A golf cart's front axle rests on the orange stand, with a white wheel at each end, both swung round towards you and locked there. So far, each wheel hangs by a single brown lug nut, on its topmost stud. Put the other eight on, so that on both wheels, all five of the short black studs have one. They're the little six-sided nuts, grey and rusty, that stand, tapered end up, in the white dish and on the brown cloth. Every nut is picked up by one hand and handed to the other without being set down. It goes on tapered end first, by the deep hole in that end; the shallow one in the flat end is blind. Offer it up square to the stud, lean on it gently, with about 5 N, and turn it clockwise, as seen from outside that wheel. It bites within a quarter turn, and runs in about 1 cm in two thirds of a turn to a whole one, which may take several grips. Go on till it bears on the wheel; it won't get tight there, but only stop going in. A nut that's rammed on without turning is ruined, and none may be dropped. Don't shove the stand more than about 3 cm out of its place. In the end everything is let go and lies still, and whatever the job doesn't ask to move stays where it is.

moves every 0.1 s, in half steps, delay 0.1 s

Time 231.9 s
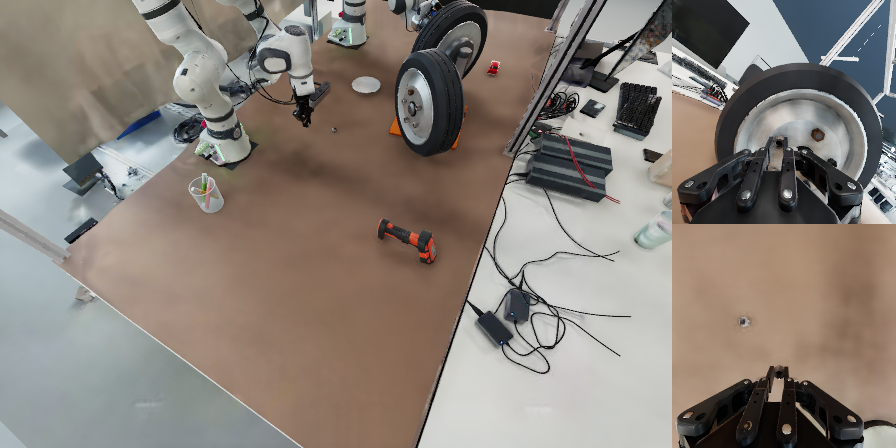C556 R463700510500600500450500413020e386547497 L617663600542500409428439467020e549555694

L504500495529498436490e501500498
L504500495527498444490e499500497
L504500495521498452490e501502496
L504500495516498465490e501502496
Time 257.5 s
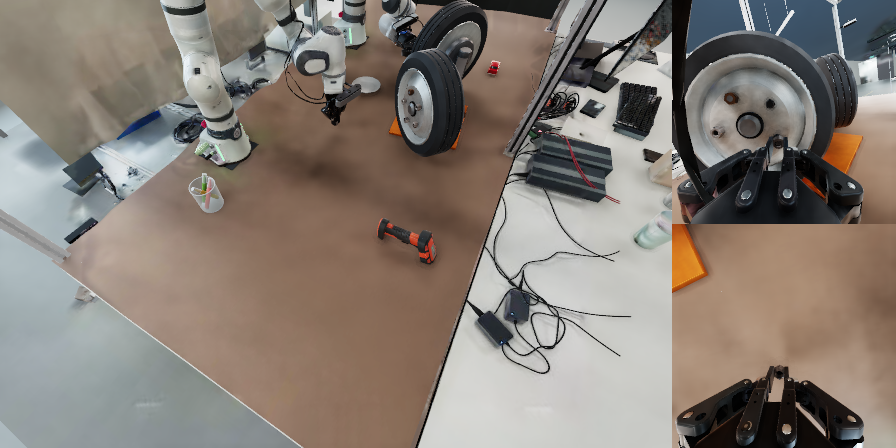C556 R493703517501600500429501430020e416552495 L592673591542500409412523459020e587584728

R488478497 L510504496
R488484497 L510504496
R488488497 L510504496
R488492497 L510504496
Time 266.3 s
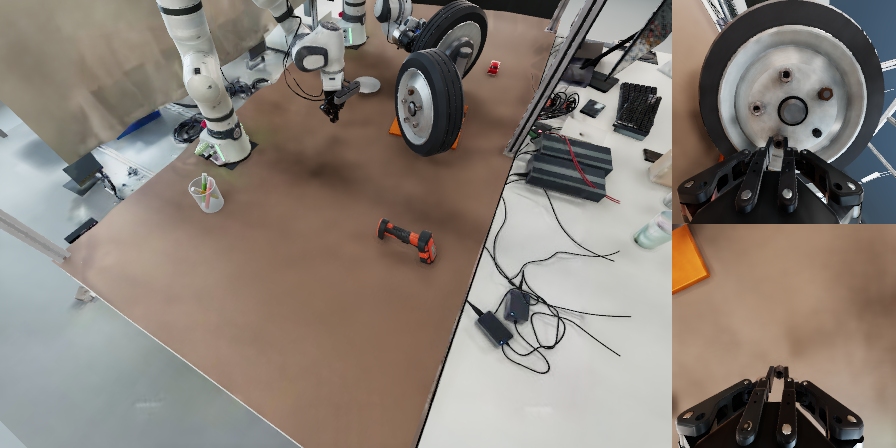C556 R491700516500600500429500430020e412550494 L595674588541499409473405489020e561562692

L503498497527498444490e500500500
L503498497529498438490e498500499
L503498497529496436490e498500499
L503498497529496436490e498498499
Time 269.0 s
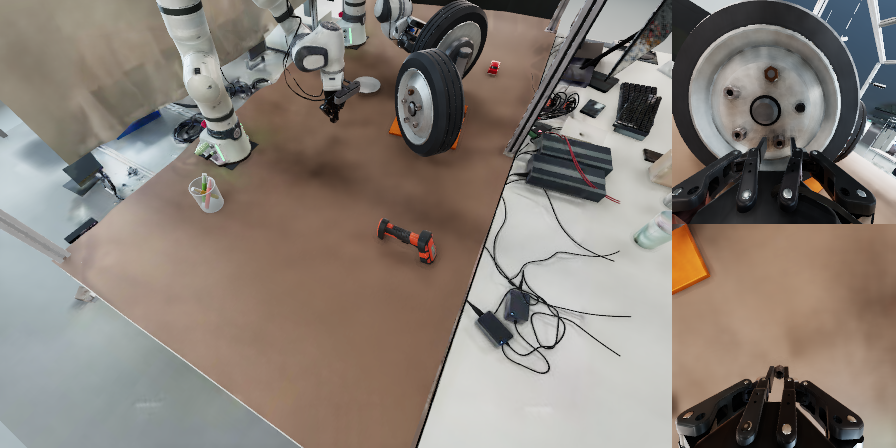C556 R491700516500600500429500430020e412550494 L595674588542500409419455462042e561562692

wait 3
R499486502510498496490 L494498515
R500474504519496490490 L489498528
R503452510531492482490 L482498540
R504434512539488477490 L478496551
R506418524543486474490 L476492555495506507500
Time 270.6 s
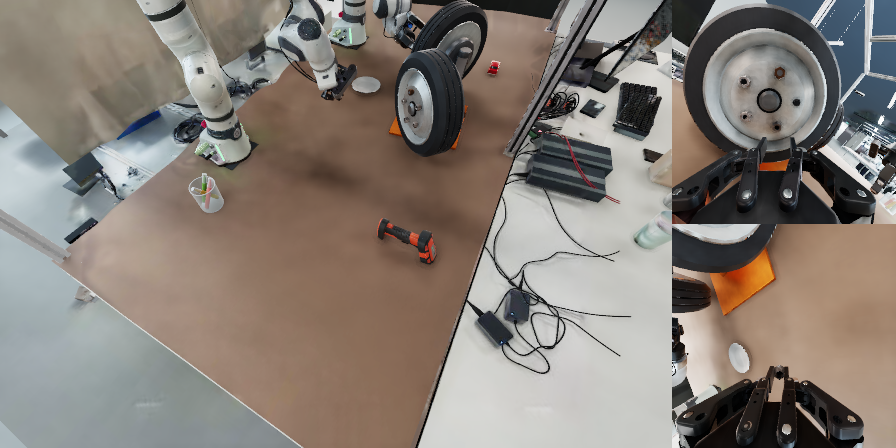C556 R497679528525587543440548436020e395547488 L587674598529501404424439477042e558559696

R521436551532488478490 L424460534491524529500
R527434556533488476490 L414456526493526529500
R528436554531490476490 L414456522493526529500
R533434558532490474490 L405452512495528530500
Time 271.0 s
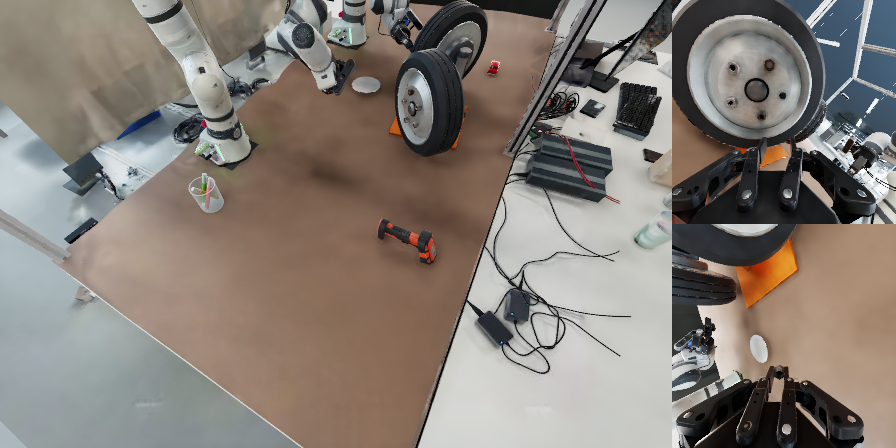C556 R499672535531577556448563442020e393546486 L577671601518500402431429487042e553555698

R536432562534490473490 L401450506496528533500
R535436557531490476490 L407452502497526529500
R537436558532492474490 L403452496499528530500
R540438561531492471490 L400454491501530530500
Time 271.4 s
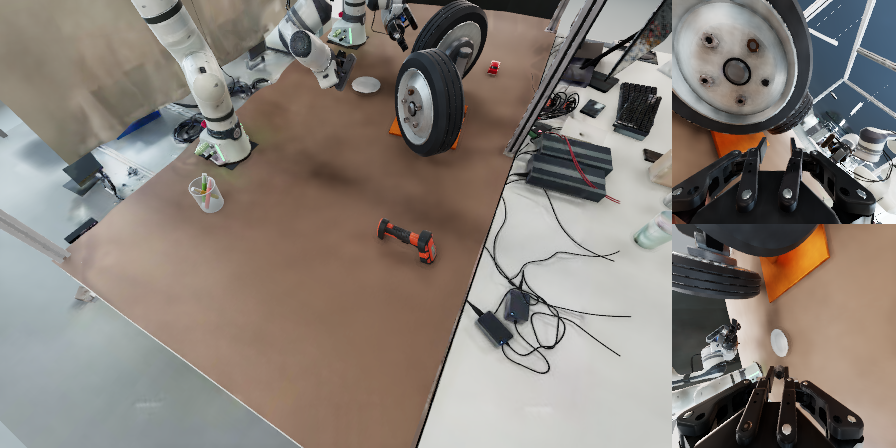C556 R502665543536564568457576451020e392546485 L566666599507500400440420496042e544552699

R540444557528494472490 L407460491502528529500
R543450560528494472490 L406462487503530529500
R547452561531494471490 L406464482505530532500
R546460557528496472490 L414468483506528528500
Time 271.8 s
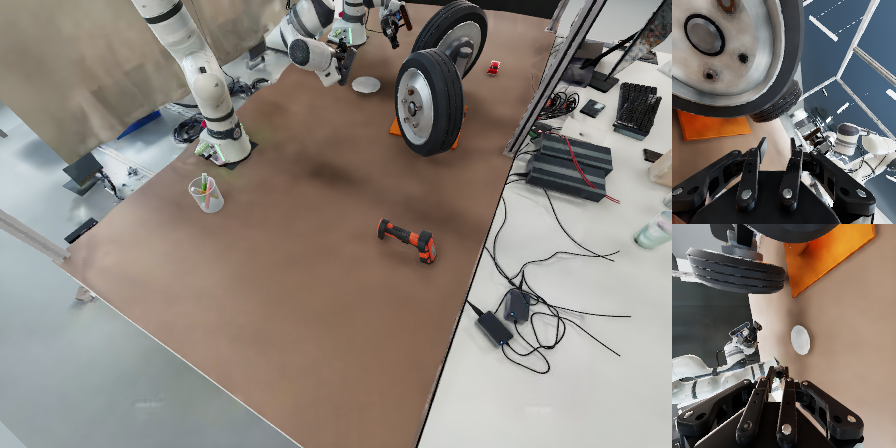C556 R505657551541549577467587463020e393546486 L553661595495498400452412504042e534549699

R548466553528496472490 L414470479508530529500
R548470553529496471490 L414472472510530530500
R546474546526496474490 L421474471510528528500
R544480541526498472490 L423474461512530529500
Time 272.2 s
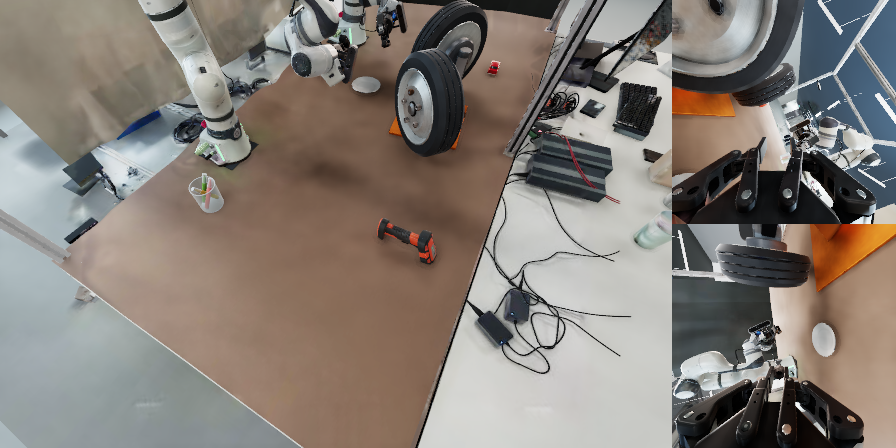C556 R508652560544531584478595477020e398547488 L541656591483497402466406508042e527548699

R544484537529500471490 L421474456514530529500
R539488531526500472490 L429478457513528527500
R536494523526500474490 L429480450515530527500
R535496516522500477490 L430482449515530527500
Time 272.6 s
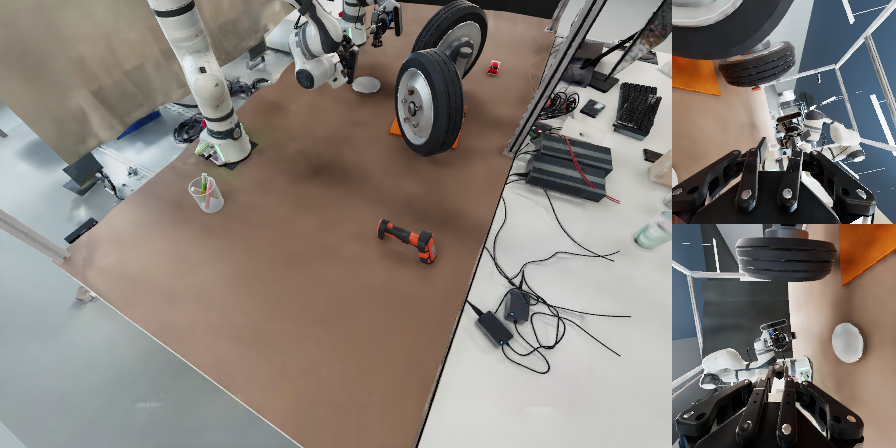C556 R511649565546513588490599490020e406548491 L531652585471498404480402508042e524548699

R534494511520502478490 L440486450516528526500
R531496504513502484490 L446492451515524523500
R528494500507502488490 L456498454515522521500
R525492497504502491490 L462502459514518519500
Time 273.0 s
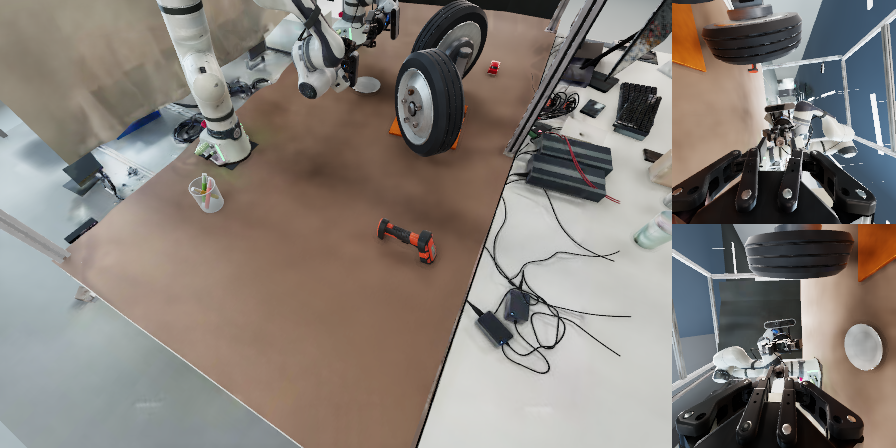C556 R512650568546503589497600499020e413551494 L522649578460499408492400505042e524548698

R523488496503502493490 L472504467511516515500
R521488495503502493490 L477506471508512512500
R519490495502502494490 L481508477508508507500
R517494496 L482508480507506505500
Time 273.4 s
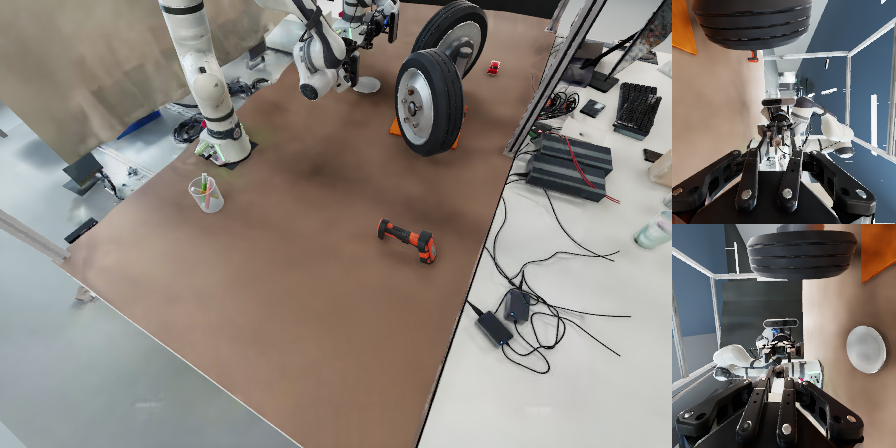C556 R514649568547501588498600500020e414551494 L519648573455499411498400502042e528549695

R512498498 L482506480505506504500
R506500500 L483504483505504504500
L488506482506504502500
L490506483
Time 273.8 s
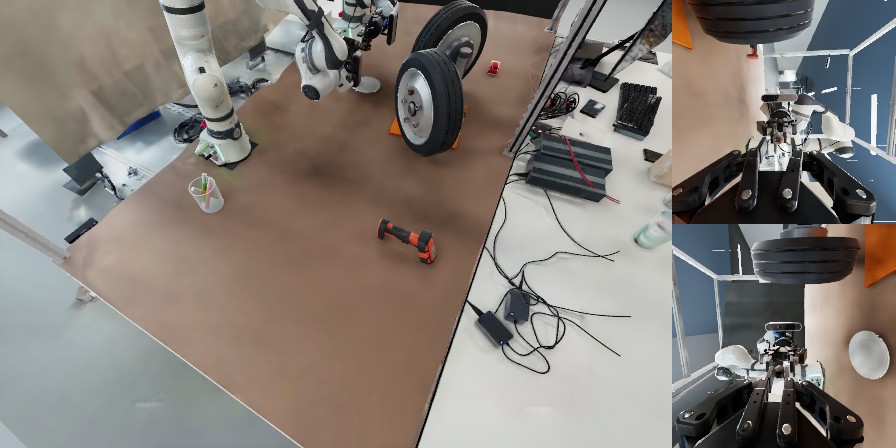C556 R516648567547500588500600500020e415551494 L516648570454499411499400502042e530549694

R497500503 L493506486
R497500503 L496504490
L496506494
L498506495
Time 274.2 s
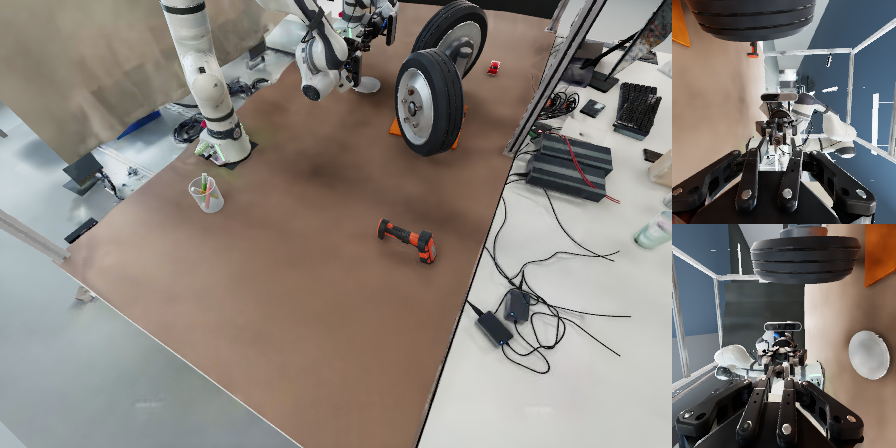C556 R516649567547500588500600500020e415551495 L515648569453499412499400501042e530550693

L497506497
L497506497
L497504497
hold
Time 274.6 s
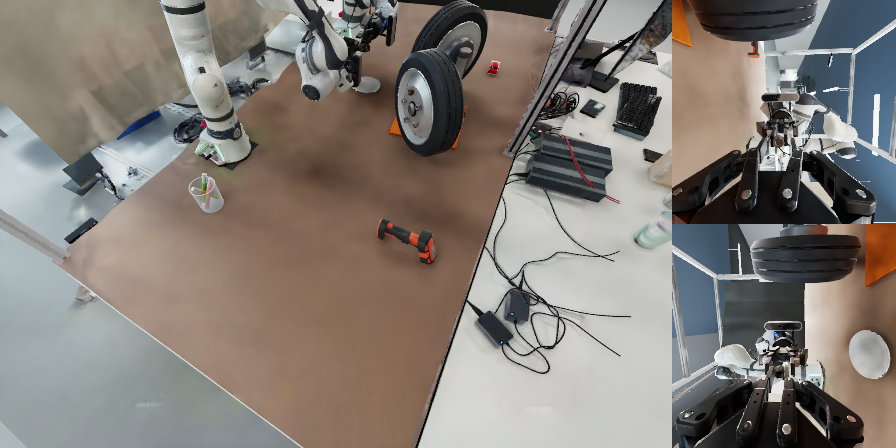C556 R515649567547500588500600500020e415551495 L515649569453500412499400500042e531550693

hold
hold
hold
hold
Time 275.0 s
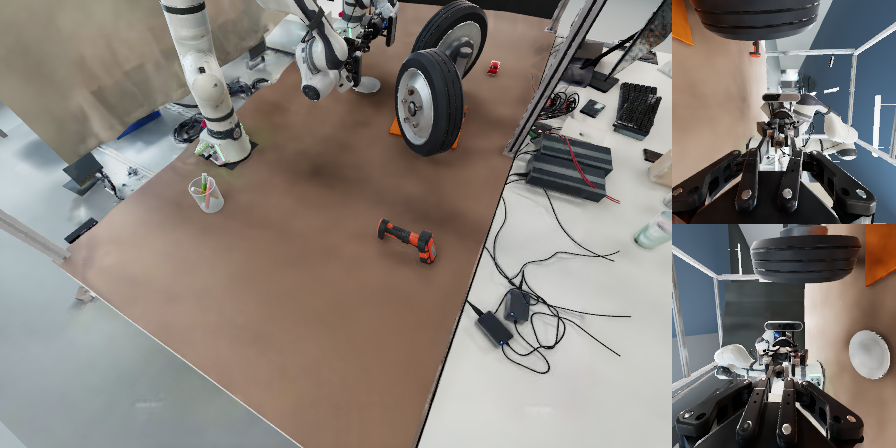C556 R516649567547500588500600500020e415551495 L515649568453500412500400500042e531550693

L499500502500500500482
L499500502500500500482
L497500497500500500485
L495500491498500499494
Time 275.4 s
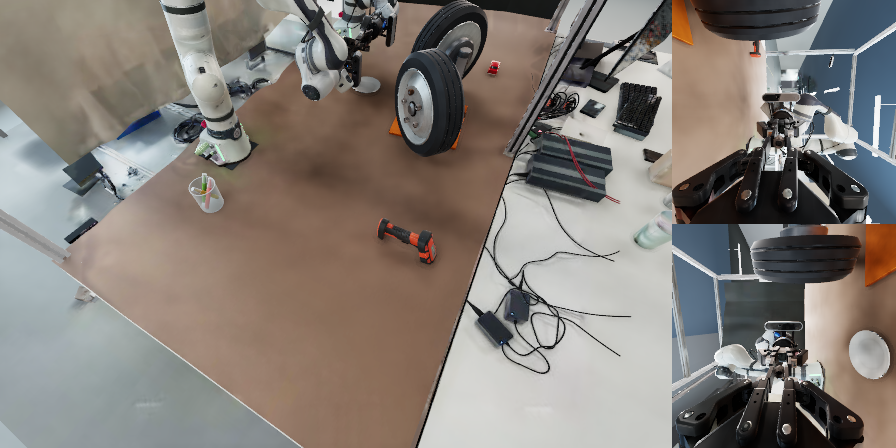C556 R516649567547500588500600500020e415551495 L515649568453500412500400499026e531550693

L495500491
L497500492
L498500495
L498498495
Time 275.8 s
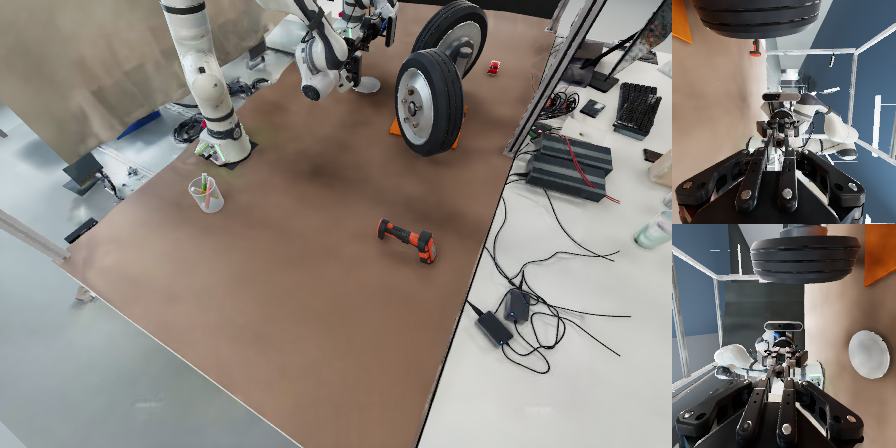C556 R516649567547500588500600500020e415551495 L515649568453500412501400499023e531550693

L501498498498500499477
L502498501498500499477
L502498501498500499479
L502498501498500499480
